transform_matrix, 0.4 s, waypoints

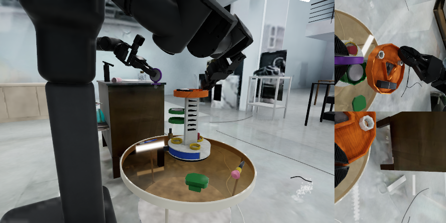R 528 -49 319, 8 76 -65, 99 -11 -1, 3. L 350 150 384, 51 -68 -53, -80 -60 -1, 10. Camera -2 -698 377, 44 87 -21, 89 -45 1
right matrix: 0.075 0.994 0.079 0.528 0.646 -0.109 0.756 -0.049 0.760 -0.006 -0.650 0.319; gripper: 0.003
left matrix: 0.312 -0.800 0.513 0.350 -0.426 -0.600 -0.677 0.150 0.850 -0.007 -0.527 0.384; gripper: 0.010

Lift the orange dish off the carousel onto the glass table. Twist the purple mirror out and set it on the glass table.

right matrix: 0.101 0.992 0.081 0.497 0.640 -0.127 0.758 -0.061 0.762 -0.025 -0.647 0.356; gripper: 0.000
left matrix: 0.312 -0.800 0.512 0.350 -0.425 -0.600 -0.678 0.150 0.850 -0.006 -0.528 0.384; gripper: 0.000
